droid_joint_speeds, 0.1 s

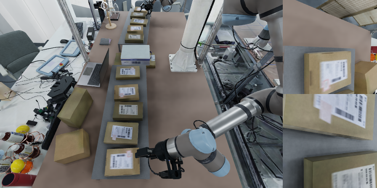R joints 60 -117 94 -15 99 -36, 420 -768 149, 59 -4 -81, 81 -6 59, 87. L joints -102 -64 -87 -162 -129 -116, 373 942 257, 63 5 -77, 77 7 63, 88. Camera 376 1055 918, 2 -58 -81, -100 -3 0

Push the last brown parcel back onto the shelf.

[0.23, -0.14, 0.28, -0.17, 0.18, -0.14, 0.00, 0.00, 0.00, 0.00, 0.00, 0.00, 0.00, 0.00]
